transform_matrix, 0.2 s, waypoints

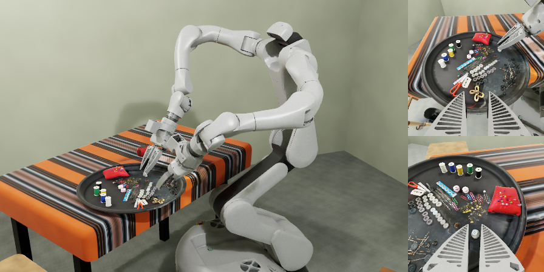R 611 -43 39, 57 20 -80, 33 -94 0, 23. L 603 250 101, 29 -60 -74, -90 -44 0, 47. Camera 985 1677 826, -33 -88 -34, -94 35 0
right matrix: 0.754 0.330 0.568 0.611 0.263 -0.944 0.200 -0.043 0.602 -0.002 -0.798 0.039; gripper: 0.023
left matrix: 0.325 -0.899 0.293 0.603 -0.668 -0.437 -0.602 0.250 0.670 0.000 -0.743 0.101; gripper: 0.047

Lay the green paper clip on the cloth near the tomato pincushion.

right matrix: 0.749 0.345 0.565 0.613 0.275 -0.938 0.209 -0.040 0.603 -0.001 -0.798 0.049; gripper: 0.019
left matrix: 0.325 -0.899 0.292 0.603 -0.668 -0.437 -0.602 0.250 0.669 0.000 -0.743 0.101; gripper: 0.048
